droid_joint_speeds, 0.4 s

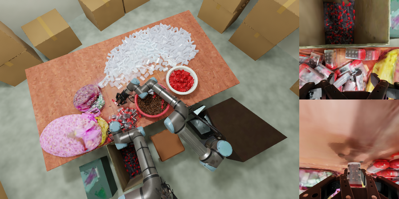R joints 94 -11 22 -110 -35 -81, 899 101 33, 3 82 -57, -100 3 -1, 36. L joints 71 -60 91 -124 -79 -1, 688 259 77, 12 16 -98, 30 94 18, 87. Camera 419 96 1349, 22 -19 -96, -66 -75 0

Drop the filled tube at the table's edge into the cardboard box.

[0.00, 0.00, 0.00, 0.00, 0.00, 0.00, 0.87, 0.00, -0.01, 0.04, -0.01, 0.02, 0.04, 0.00]
